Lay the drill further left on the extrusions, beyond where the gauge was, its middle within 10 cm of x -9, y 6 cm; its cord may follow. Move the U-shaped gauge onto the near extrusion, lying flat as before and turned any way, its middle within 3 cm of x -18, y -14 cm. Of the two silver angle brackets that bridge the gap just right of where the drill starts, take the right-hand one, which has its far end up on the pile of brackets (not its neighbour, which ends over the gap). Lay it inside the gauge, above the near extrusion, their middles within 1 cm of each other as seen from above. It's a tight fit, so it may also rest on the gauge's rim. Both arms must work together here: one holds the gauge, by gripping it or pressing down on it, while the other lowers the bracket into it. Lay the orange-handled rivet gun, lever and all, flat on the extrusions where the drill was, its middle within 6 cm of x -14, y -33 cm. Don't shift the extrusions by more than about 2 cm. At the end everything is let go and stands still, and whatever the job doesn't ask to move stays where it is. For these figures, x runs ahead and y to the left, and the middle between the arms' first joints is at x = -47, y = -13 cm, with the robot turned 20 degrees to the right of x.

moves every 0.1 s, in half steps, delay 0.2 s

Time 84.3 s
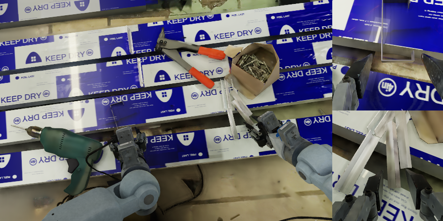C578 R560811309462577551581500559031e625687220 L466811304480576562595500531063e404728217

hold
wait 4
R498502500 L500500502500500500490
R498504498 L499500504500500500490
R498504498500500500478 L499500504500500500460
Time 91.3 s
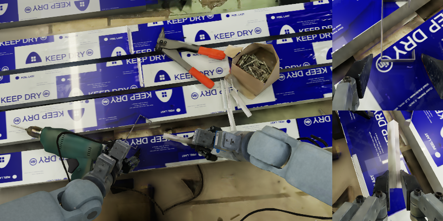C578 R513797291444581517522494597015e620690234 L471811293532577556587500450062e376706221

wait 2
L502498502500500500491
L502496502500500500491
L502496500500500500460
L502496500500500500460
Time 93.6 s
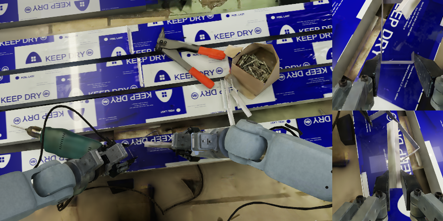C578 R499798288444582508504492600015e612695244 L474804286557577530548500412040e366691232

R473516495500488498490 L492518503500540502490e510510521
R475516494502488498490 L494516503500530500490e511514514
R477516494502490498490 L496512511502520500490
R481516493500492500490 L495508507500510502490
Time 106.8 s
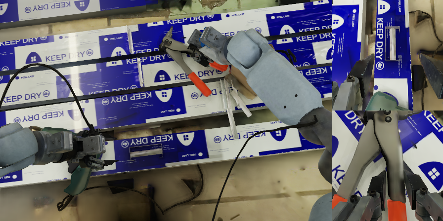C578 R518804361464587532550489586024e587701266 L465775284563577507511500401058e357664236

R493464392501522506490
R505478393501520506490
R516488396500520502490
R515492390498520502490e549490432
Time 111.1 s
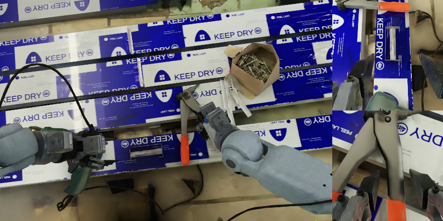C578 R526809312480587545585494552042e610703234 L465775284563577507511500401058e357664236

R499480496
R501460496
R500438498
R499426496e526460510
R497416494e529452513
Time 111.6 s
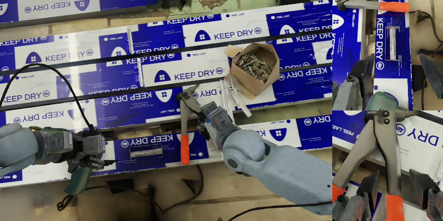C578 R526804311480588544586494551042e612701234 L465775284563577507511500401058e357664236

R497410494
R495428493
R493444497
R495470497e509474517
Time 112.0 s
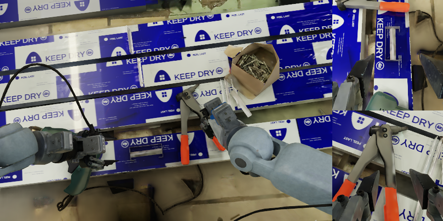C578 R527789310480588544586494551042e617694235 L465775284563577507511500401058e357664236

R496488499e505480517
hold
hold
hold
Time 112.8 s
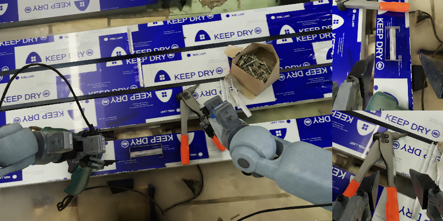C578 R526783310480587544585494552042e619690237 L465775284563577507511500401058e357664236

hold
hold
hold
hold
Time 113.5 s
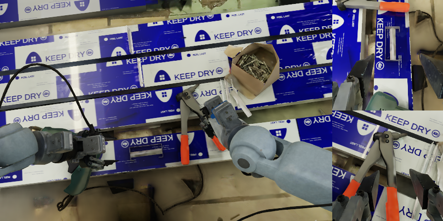C578 R526783310480587544585494552042e619690236 L465775284563577507511500401058e357664236

done
